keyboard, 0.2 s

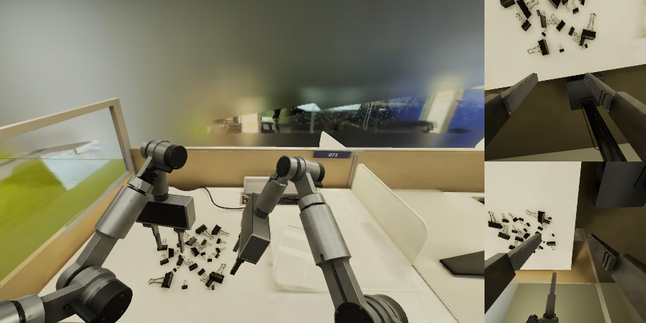R -23 485 410, -38 93 3, -6 1 -100, 65. L -214 489 458, 0 100 -1, 98 0 -20, 66. Base. Head 0 24. Camera 725, 0 42 91, 100 1 0

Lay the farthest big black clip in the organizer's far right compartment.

R> x1 L> x1 B 10 1 0.0
